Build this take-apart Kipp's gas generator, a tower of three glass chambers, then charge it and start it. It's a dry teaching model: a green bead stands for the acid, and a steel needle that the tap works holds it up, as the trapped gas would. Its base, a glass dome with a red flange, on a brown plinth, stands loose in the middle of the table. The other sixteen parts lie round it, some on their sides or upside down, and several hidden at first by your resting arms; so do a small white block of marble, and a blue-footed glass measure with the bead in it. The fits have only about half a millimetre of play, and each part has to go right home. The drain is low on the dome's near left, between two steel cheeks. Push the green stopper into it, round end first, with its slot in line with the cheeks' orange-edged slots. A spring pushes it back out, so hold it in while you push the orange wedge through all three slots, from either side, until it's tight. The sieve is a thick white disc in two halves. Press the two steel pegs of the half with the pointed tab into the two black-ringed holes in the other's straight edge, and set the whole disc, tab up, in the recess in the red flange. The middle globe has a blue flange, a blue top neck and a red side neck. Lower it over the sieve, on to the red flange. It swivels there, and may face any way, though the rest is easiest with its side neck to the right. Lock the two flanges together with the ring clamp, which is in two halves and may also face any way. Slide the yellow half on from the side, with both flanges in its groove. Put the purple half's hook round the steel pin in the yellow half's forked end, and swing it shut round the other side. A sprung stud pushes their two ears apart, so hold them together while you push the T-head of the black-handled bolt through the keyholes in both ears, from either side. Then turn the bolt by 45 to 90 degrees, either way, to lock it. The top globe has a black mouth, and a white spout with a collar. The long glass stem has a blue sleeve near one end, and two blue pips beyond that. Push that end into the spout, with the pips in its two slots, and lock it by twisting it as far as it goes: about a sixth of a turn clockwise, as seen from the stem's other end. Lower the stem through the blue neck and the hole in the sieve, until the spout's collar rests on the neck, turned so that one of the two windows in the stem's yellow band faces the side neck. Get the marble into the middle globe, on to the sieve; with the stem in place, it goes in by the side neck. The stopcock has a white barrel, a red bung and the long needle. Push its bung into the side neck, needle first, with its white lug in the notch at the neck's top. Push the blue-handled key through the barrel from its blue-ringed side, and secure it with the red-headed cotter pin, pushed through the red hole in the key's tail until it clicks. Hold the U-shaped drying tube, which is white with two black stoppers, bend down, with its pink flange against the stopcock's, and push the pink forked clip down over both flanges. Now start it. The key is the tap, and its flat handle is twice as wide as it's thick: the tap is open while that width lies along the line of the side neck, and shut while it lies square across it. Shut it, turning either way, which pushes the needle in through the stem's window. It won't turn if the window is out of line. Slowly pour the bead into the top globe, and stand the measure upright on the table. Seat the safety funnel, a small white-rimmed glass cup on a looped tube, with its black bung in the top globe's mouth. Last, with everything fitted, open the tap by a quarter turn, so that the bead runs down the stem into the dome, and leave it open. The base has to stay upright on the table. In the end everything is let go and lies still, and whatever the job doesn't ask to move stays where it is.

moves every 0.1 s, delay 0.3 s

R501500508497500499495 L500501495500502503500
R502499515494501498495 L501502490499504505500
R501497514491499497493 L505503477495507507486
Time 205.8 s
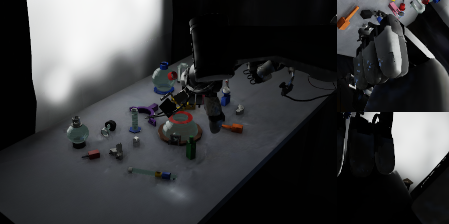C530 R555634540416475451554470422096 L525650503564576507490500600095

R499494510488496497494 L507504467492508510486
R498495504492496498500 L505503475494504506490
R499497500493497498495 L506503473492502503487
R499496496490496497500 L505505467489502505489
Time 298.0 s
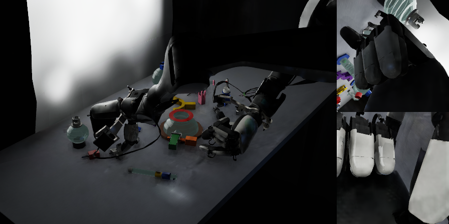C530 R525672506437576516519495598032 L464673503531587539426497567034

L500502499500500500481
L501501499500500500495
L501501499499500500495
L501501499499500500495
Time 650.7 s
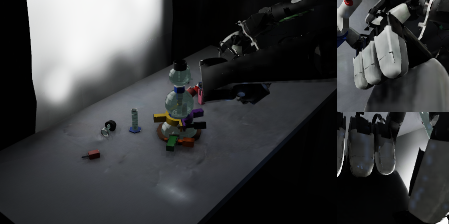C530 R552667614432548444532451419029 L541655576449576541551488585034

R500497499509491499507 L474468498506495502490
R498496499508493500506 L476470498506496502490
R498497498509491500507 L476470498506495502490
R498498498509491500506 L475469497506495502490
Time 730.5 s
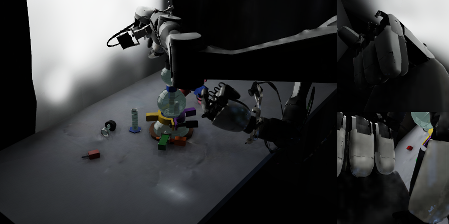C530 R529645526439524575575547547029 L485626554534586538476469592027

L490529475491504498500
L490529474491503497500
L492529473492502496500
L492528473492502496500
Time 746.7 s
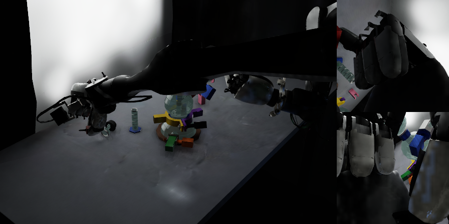C530 R548626537452513587586527543030 L444663512532593516464496593016

R502498507511500494500 L503481540501499509490
R501499506511500494500 L502482539500499510490
R500501505511500493500 L505482539500498510490
R500503505512500493500 L508482539499498509490
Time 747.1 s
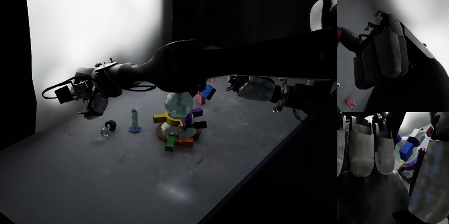C530 R549624539454504589588514545030 L443656523518597514464493593016

R499503505511499494500 L510484536499498508490
R498505504511499494500 L514484536498498507490
R498506504512499494500 L518484536497497507490
R498508504510499494500 L518485533497498506490
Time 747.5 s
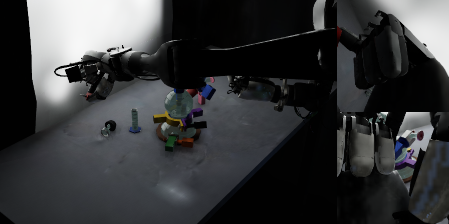C530 R549624540454495588589500546030 L444650536504599512463490592016

R497509504511499494500 L525486532495499505490
R497510504512498495500 L529487530493498505490
R497511504511498495500 L529487528493498505490
R496514505512498495500 L535488527491499504490
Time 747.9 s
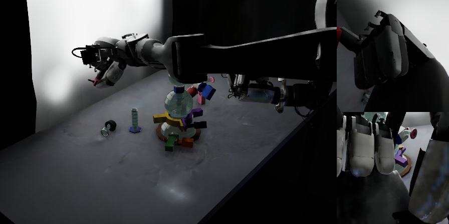C530 R548626541452485586587486547030 L449644547493600505460492591016

R496516506512497495500 L538490524490500503490
R496516506511497495500 L535491522491500502490
R496520507511497496500 L536492519490501502490
R495523507512497497500 L539493516489501501490
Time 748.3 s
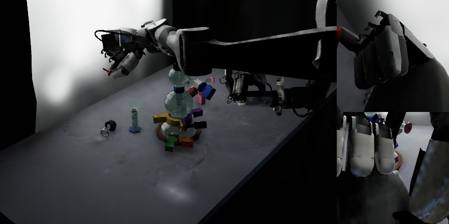C530 R547631542448476582584473546030 L460641554486599491457502590016

R495524508511497497500 L537494513490501501490
R497516504506498498500 L537495511489502501490
R498507501 L538496508488503500490
R499502499 L536497507490503499490
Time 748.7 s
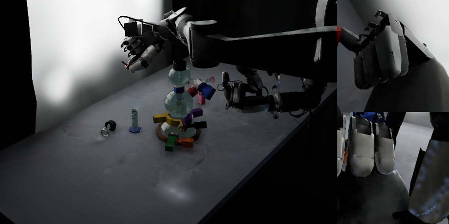C530 R545638546443466575581462544030 L474639560484596477458515590016

L536497506490504499490
L538497505488505500490
L533497504489504500490
L536499504490505498490
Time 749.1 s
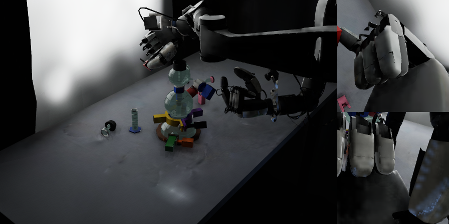C530 R545640546442465574581461544030 L487638561483591462462530588016

L537499502489505498490
L530499501490504499490
L531502500490505499490
L535504498489506498490
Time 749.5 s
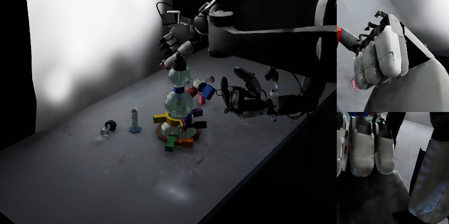C530 R545640546442465574581461544030 L500638561482584449469545584016

L532505497490505498490
L533507497491505498490
L533510496490505497490
L531511496491505497490
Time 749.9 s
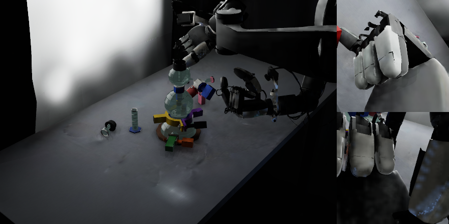C530 R545640546442465574581461544030 L512640560480576439475557579016

L518506499495503499490
L513506499497501499490
L511508497497500498490
L510508496498500498490
